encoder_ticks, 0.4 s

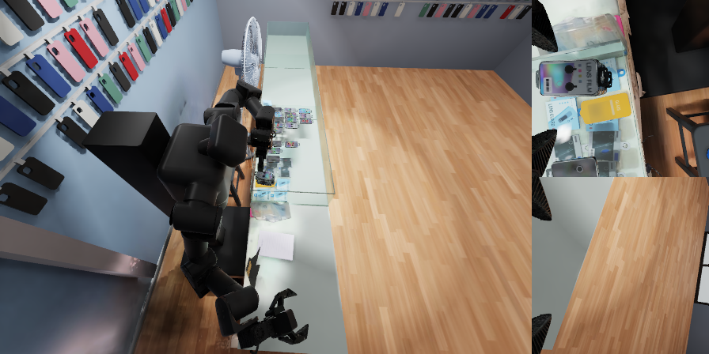R joints 8 -11 -45 -131 27 50 87, 374 -447 320, 75 29 -60, 38 -93 2, 95. L joints -7 75 -21 -150 -21 -38 -96, 180 218 297, 1 1 -100, 17 98 1, 84. Camera 224 -425 1208, -2 53 -85, 100 5 0
2140,1928,1536,563,2351,2615,3034,95,1970,2898,1810,342,1810,1621,957,84

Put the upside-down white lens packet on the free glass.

2140,1928,1536,563,2351,2615,3034,95,1894,2853,1677,382,1743,1631,967,76
